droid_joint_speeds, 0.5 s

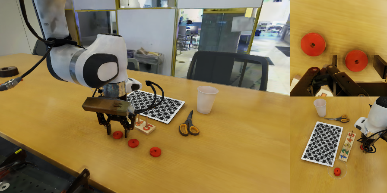R joints -12 21 1 -149 -3 170 -18, 417 -77 11, -1 1 -100, -16 99 1, 64. Camera -3 -359 407, 83 34 -44, 38 -92 0

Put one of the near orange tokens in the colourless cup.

[0.02, 0.01, -0.02, 0.01, 0.01, 0.00, -0.01, 0.73]
